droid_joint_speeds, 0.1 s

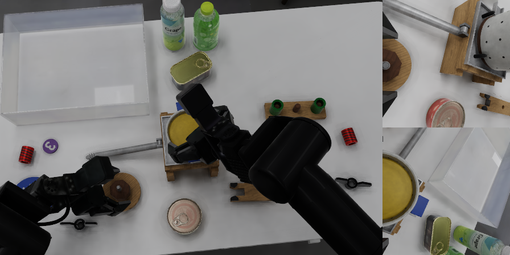R joints -39 -19 43 -94 -48 67 -12, 530 7 141, 50 42 -76, 64 -77 0, 106. L joints -13 40 -33 -96 3 29 -49, 429 166 44, 22 -60 -77, -94 -34 0, 69. Camera 217 14 1034, 33 -1 -94, -3 -100 0

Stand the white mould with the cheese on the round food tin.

[-0.02, 0.05, 0.12, 0.22, 0.12, -0.20, 0.11, 0.00, 0.06, 0.18, 0.15, -0.40, 0.11, 0.27, -0.08, 0.34]
